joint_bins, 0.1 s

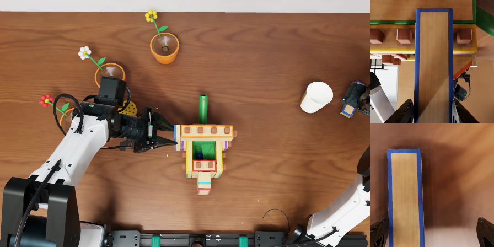R joints -29 119 74 -15 5 1, 411 -508 33, 38 -32 -87, -55 -83 7, 75. L joints -9 90 53 -41 59 -105, 263 65 152, -1 -85 -52, 100 -1 -1, 31. Camera 24 31 901, 34 0 -94, 0 -100 0

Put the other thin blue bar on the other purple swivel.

128 129 129 128 129 128 212 128 128 128 129 128 128 0
